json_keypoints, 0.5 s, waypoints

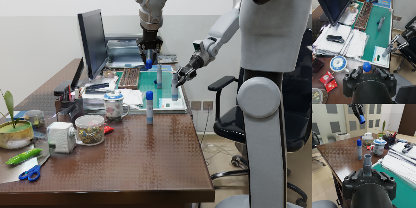R 366 -60 105, 30 86 -42, 95 -33 1, 24. L 407 132 241, 26 -48 -84, -81 -58 8, 27. Camera -62 1186 488, 36 -87 -34, -92 -38 -1
{"right": {"points": [330.7, -163.1, 156.0, 345.5, -53.1, 105.2, 387.5, -67.6, 105.4]}, "left": {"points": [375.5, 189.1, 341.7, 387.6, 118.4, 242.7, 425.4, 145.7, 238.9]}}

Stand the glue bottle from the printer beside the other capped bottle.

{"right": {"points": [333.9, -146.7, 216.0, 363.1, -42.8, 162.6, 381.9, -49.6, 163.4]}, "left": {"points": [372.9, 191.9, 334.2, 398.4, 131.9, 233.0, 414.6, 143.7, 232.1]}}
